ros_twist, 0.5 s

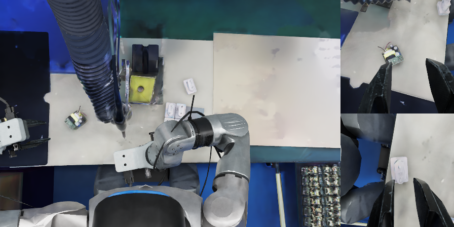R 113 12 67, -5 33 -94, 99 17 0, 19. L 176 244 122, 18 -74 -65, -97 -25 2, 34. Camera 142 -4 857, 10 -8 -99, -1 -100 8

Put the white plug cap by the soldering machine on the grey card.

right_twist: {linear: {x: -0.001, y: 0.001, z: -0.016}, angular: {x: 0.00, y: 0.00, z: 0.00}}
right_gripper: {position: 0.034}
left_twist: {linear: {x: 0.000, y: 0.000, z: 0.000}, angular: {x: 0.00, y: 0.00, z: 0.00}}
left_gripper: {position: 0.034}
